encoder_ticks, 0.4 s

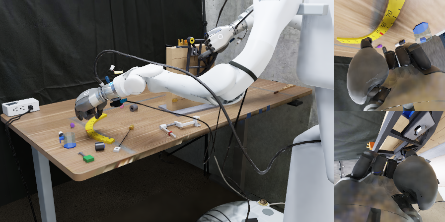R joints -20 -59 -43 -139 -77 39 26, 462 2 242, 87 -4 -49, -11 -99 -11, 20, tips -77 -149 222, -76 -177 223, -38 -138 130, -17 -140 127, 0 -149 119. L joints 58 34 -4 -95 36 37 -13, 568 526 59, 30 -16 -94, 47 88 0, 45, tips -59 143 220, -60 199 221, -22 149 125, -2 151 121, 15 158 110. Camera -520 1135 496, 69 -64 -32, -68 -73 0
1821,1375,1561,467,1175,2492,2339,20,-77,-149,222,-76,-177,223,-38,-138,130,-17,-140,127,0,-149,119,2713,2433,2001,969,2460,2469,1902,45,-59,143,220,-60,199,221,-22,149,125,-2,151,121,15,158,110

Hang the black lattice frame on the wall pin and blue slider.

1815,1376,1557,468,1164,2489,2335,0,-78,-148,222,-76,-177,223,-38,-138,130,-17,-140,127,0,-149,119,2713,2433,2001,969,2460,2469,1902,47,-59,144,220,-59,198,221,-22,149,125,-2,151,121,15,158,110
